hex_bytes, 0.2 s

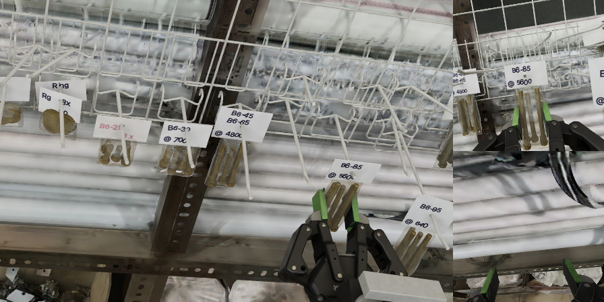R 643 775 712, -12 57 81, 99 2 14, 88. L 283 631 595, -12 -26 96, 99 1 12, 31. Camera 1454, 18 69 70, 97 -25 0

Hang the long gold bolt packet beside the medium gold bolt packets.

80080080080080080000085F7F96BD8057F8800FFD
